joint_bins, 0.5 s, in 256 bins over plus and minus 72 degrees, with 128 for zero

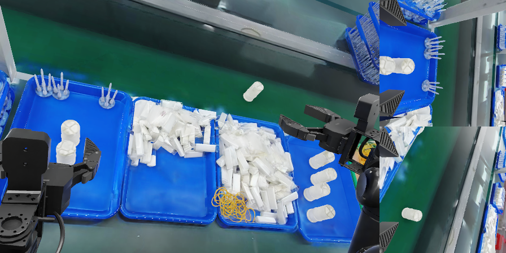R joints 9 -15 -25 -143 10 74 53, 451 -354 160, 77 23 -60, 29 -96 1, 102. L joints 22 15 18 -160 34 78 7, 394 228 156, 80 -12 -58, -16 -99 -1, 101. Camera 149 212 704, 40 -39 -83, -18 -92 35

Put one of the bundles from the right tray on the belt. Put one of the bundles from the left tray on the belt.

152 121 103 118 125 132 148 145 103 131 125 142 153 147 148 159
